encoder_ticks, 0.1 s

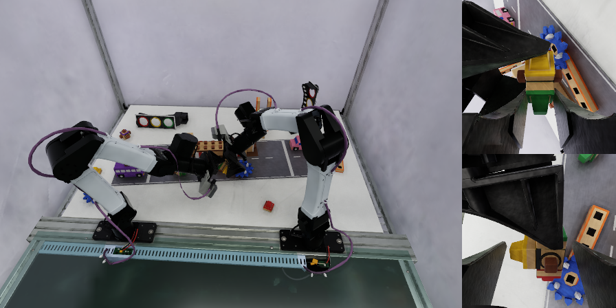R joints 35 97 68 -40 -47 -56, 227 -17 106, -22 74 -64, 97 23 -7, 86. L joints -51 76 29 16 16 100, 232 4 109, 31 -81 -50, -17 47 -86, 31. Camera -459 -83 819, 72 5 -69, 6 -100 -1
2450,3147,2821,1596,1515,1405,86,1470,2914,2376,2228,2226,3189,31

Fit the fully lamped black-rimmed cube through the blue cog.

2449,3145,2797,1614,1517,1413,86,1470,2914,2376,2228,2226,3189,0
